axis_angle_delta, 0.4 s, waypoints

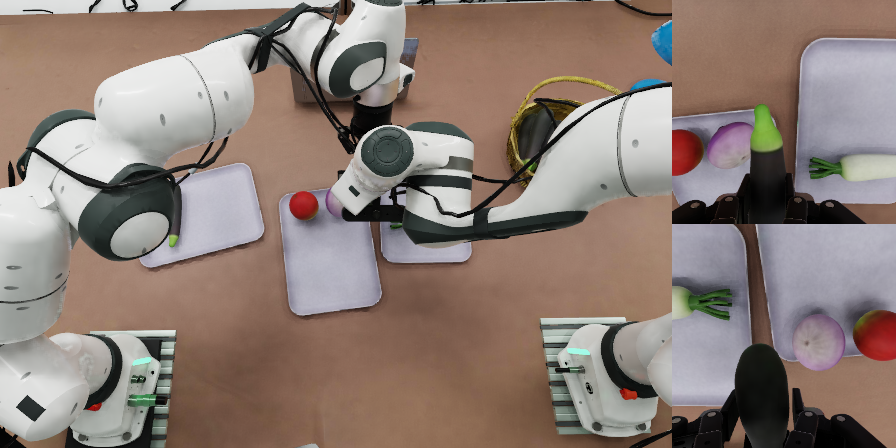R 364 -33 159, 30 0 -95, 0 100 0, 47. L 412 -32 162, -30 1 -95, -1 -100 0, 30. Camera -28 45 1025, 32 0 -95, -2 -100 0

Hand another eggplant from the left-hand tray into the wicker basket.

right position: 0.2 0.3 0.5; rotation: -0.02 -0.25 0.97 0.4; gripper: 0.0
left position: 0.0 0.1 0.1; rotation: -0.40 0.47 0.79 0.1; gripper: 0.0
